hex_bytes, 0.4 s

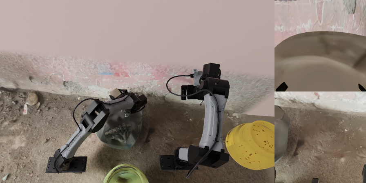R 292 678 425, -2 90 43, 100 1 2, 98. L -118 888 551, -65 26 72, -75 -3 -66, 69. Camera 1232, 2 84 54, 100 -3 0

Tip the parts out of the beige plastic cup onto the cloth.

7E97848558137E07C18CB7479B495464DB1770F670
